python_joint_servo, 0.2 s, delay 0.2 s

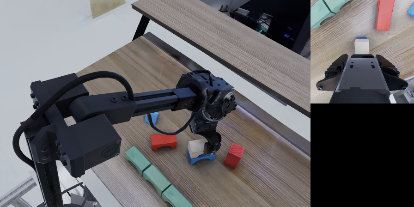R joints -10 13 15 0 63 -156, 320 -47 86, 0 0 -100, 55 83 0, 55. Camera 38 -180 589, 43 43 -79, 71 -70 0
arm.servo_j([-0.170, 0.231, 0.270, 0.000, 1.092, -2.721])
arm.gripper.move(0.055)

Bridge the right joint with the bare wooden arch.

arm.servo_j([-0.172, 0.291, 0.311, -0.003, 0.997, -2.723])
arm.gripper.move(0.056)
